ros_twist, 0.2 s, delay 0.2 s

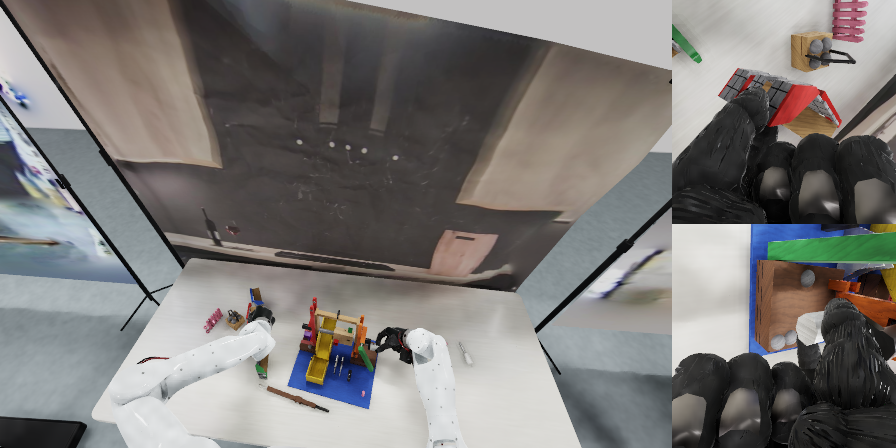R 460 -181 106, -23 88 -42, -67 17 72, 16, tips -1 -126 182, -7 -161 180, -4 -125 121, 9 -127 111, 20 -126 101. L 489 267 147, -7 16 -98, 99 14 -5, 0, tips 12 134 178, 3 155 177, 1 125 124, 13 124 111, 23 124 101. Camera -57 -39 1274, 71 3 -71, 5 -100 1

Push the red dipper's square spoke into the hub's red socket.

right_twist: {linear: {x: 0.000, y: 0.000, z: 0.000}, angular: {x: 0.00, y: 0.00, z: 0.00}}
right_gripper: {position: 0.000}
right_thumb: {thumb_x: 0.000, thumb_y: 0.000, thumb_z: 0.000}
right_index: {index_x: 0.000, index_y: 0.000, index_z: 0.000}
right_middle: {middle_x: 0.000, middle_y: 0.000, middle_z: 0.000}
right_ring: {ring_x: 0.000, ring_y: 0.000, ring_z: 0.000}
right_little: {little_x: 0.000, little_y: 0.000, little_z: 0.000}
left_twist: {linear: {x: -0.096, y: -0.096, z: 0.069}, angular: {x: -0.45, y: 0.08, z: 0.00}}
left_gripper: {position: 0.000}
left_thumb: {thumb_x: 0.000, thumb_y: 0.000, thumb_z: 0.000}
left_index: {index_x: 0.000, index_y: 0.000, index_z: 0.000}
left_middle: {middle_x: 0.000, middle_y: 0.000, middle_z: 0.000}
left_ring: {ring_x: 0.000, ring_y: 0.000, ring_z: 0.000}
left_little: {little_x: 0.000, little_y: 0.000, little_z: 0.000}
